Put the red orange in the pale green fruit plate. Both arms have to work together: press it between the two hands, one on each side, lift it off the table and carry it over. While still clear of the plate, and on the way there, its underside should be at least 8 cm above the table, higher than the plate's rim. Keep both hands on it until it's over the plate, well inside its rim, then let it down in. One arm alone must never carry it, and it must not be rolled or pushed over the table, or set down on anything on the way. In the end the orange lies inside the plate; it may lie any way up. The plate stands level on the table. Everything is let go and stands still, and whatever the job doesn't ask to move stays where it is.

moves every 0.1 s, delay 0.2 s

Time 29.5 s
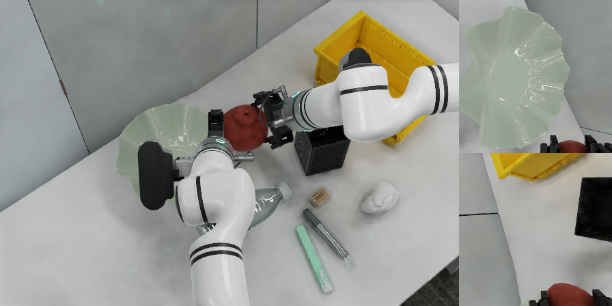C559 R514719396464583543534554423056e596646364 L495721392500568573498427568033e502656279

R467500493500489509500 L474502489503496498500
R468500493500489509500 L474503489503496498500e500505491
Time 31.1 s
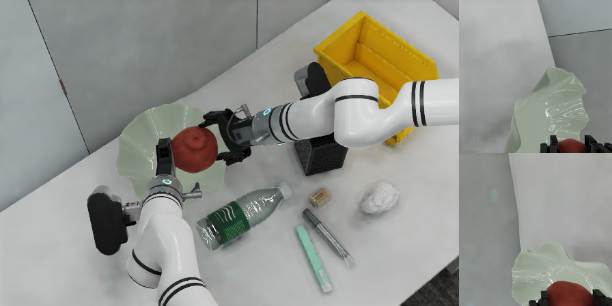C559 R495730394439574530542561433056e593648358 L476731387495562578490422562033e505659279

R498501496 L504504500
R497500496 L504502500
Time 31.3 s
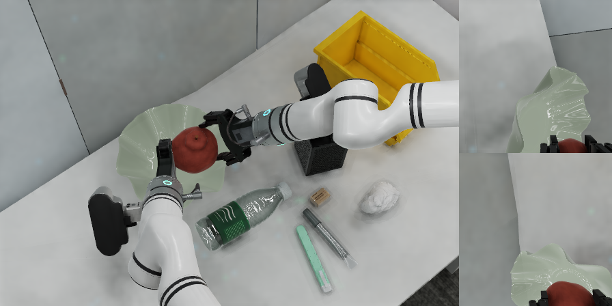C559 R495731394440574530542561433056e592648357 L476732387495562578489422562033e506659279

R498500496 L504502500
R498500496 L504502499
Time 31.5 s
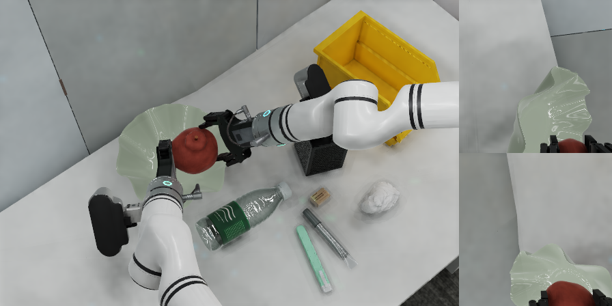C559 R495731394439574530542561433056e592648357 L476732387495562578489422562033e506659280

R498500497 L504502499
R498500498 L504502499
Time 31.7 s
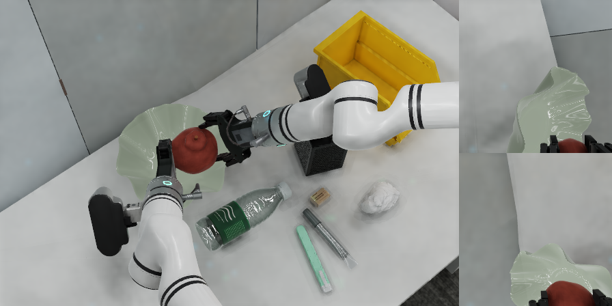C559 R495731393439574530542561433056e592648357 L476732387495562578489422562033e506659280

R498499498 L504502499
R498499498 L504502499
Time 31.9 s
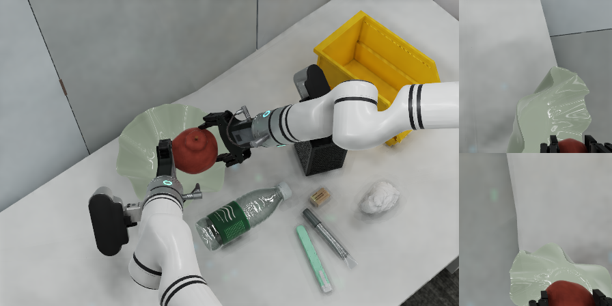C559 R495732393440574530542561433056e592648357 L476732387495562578489422562033e506659280

R498499498 L503502499
R498499498 L503502499
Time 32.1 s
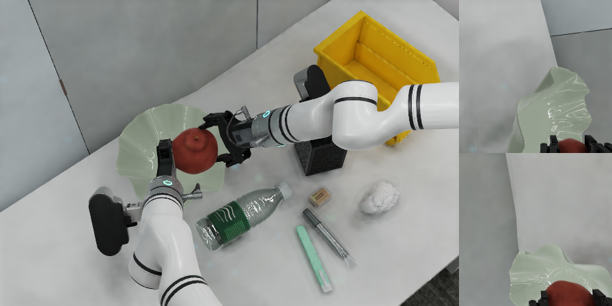C559 R495732393440574530542561433056e592648357 L476732387495562578489422562033e506659279

R498499498 L503502499
R498499498 L503502499
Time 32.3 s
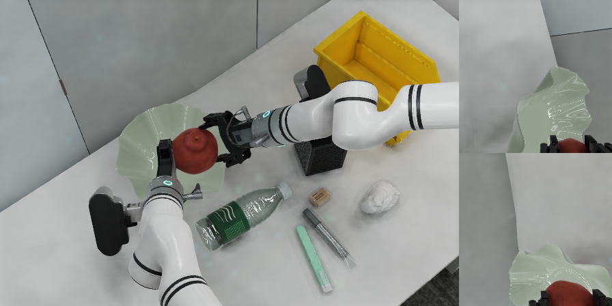C559 R495732393440574530542561433056e592648357 L476732387495562578489422562033e506659279

R498499498 L503502499
R498499498 L503502499
R498499498 L503502499
R498499498 L496503497
R498499498 L488504494
R504496505 L485499494
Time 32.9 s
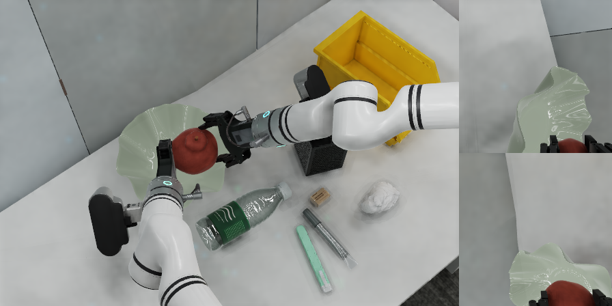C559 R494731393439574529542561433056e592648357 L476733386495562578490422562033e506659280

R511494513 L485492496
R524490512 L493484491
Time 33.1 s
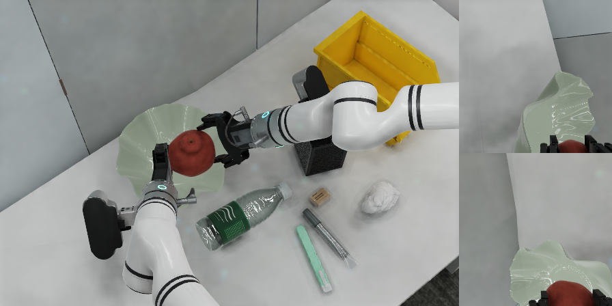C559 R493729392437573528542562433055e594648359 L473733385497563578489423562033e505657281

R533487503 L499479484
R536478501502501497507 L491474472500499503529
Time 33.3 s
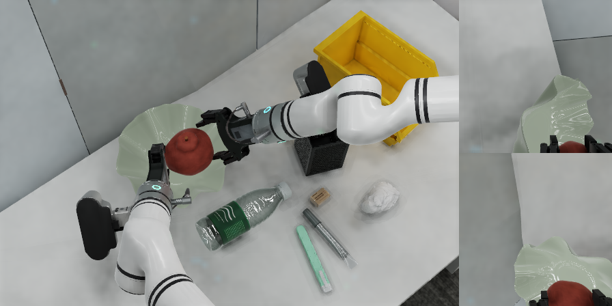C559 R496725391437572527541561433055e600649364 L475728384498563578488422562033e503658276

R537470505502502497507 L482466467500498504529
R534468506501502497500 L478463468499498504518
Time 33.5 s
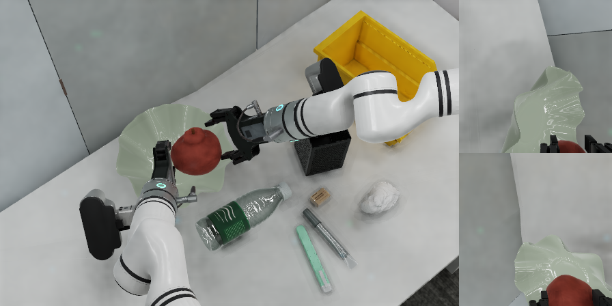C559 R501721390437572527542561433057e605649368 L477724381499562578488422562043e501658269

R533470507501502497500 L481466470499499503500
R523485507501502498500 L485480481
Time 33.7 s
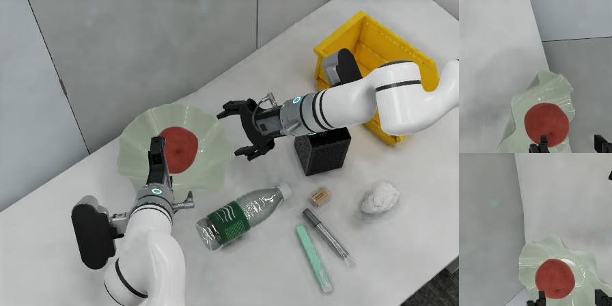C559 R506713389437573527542562433061e611648373 L475717375497563578488422562060e497657261

R513500509501503498500e506504500 L488495492
R509506507500502497500e502505497 L492499498
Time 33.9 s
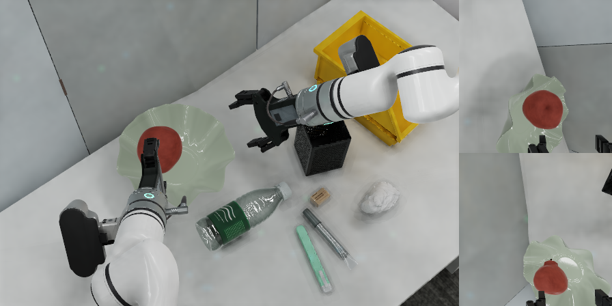C559 R509708389436572528542562434061e614647375 L473712371497563578489422562060e496655257

R506506502 L493498499
R507507503 L493498499
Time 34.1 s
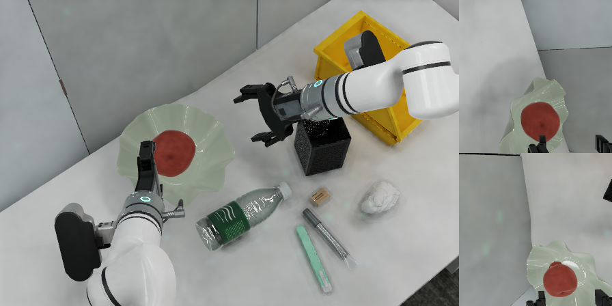C559 R510708390437572528542562434061e614648375 L473712370497563577489423563060e495655256

R506506503 L493498500
R504504503 L495498499
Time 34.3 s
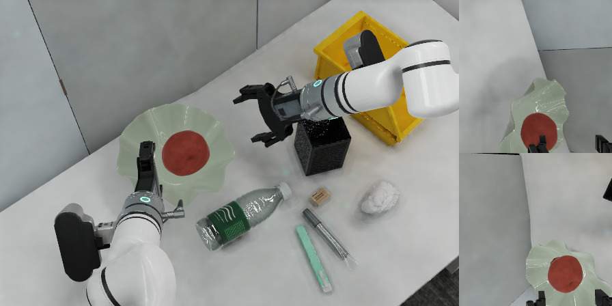C559 R511709390438573528542562433061e614648375 L472712370496563578489423562060e495655256

R502503501 L497498500
L498499500
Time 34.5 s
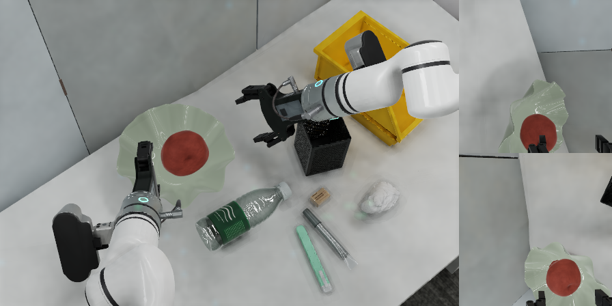C559 R511709391438573529542561433061e614648375 L471712370496563578489422562060e495655256

hold
hold
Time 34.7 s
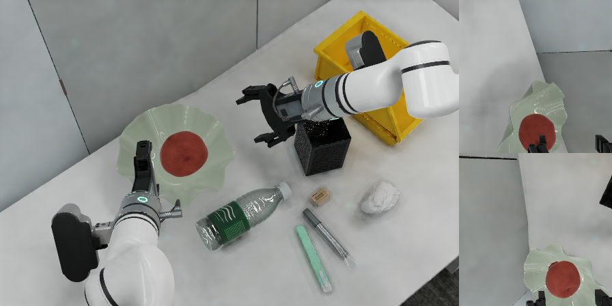C559 R511709391439574529542561433061e614648375 L471712370495563578489422562060e495655256

hold
hold
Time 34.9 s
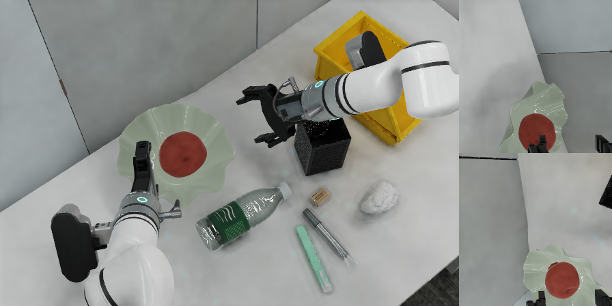C559 R511709391439574529542561433061e614648375 L471712370495563578489422562060e495655256

hold
hold
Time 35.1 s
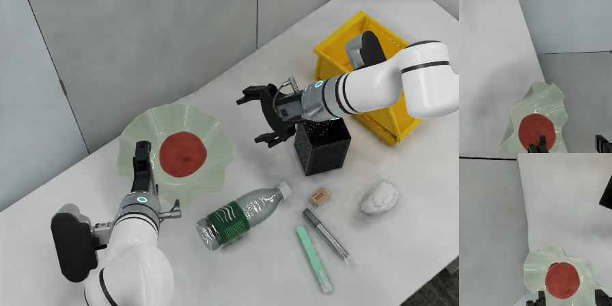C559 R511709391439574529542561433061e614648375 L471712370495563578489422562060e495655256

hold
hold
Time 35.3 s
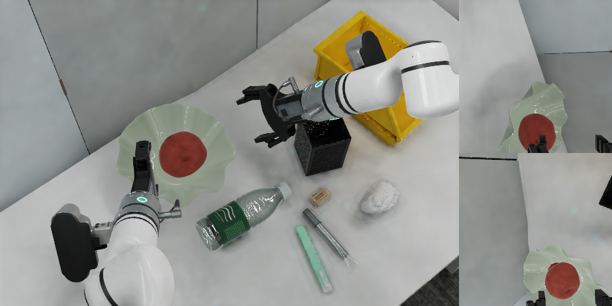C559 R511709391439574529542561433061e614648375 L471712370495563578489422562060e495655256

hold
hold
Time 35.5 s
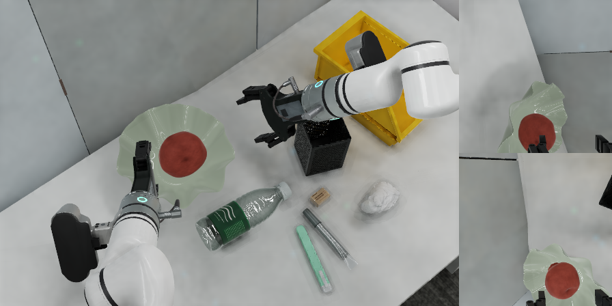C559 R511709391439574529542561433061e614648375 L471712370495563578489422562060e495655256

hold
hold
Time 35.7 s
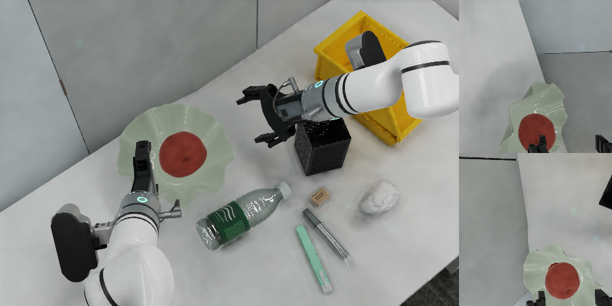C559 R511709391439574529542561433061e614648375 L471712370495563578489422562060e495655256

hold
hold
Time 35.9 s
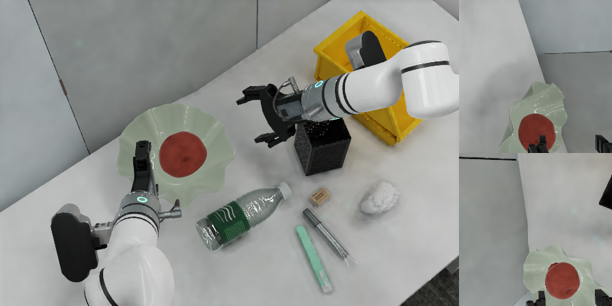C559 R511709391439574529542561433061e614648375 L471712370495563578489422562060e495655256

done
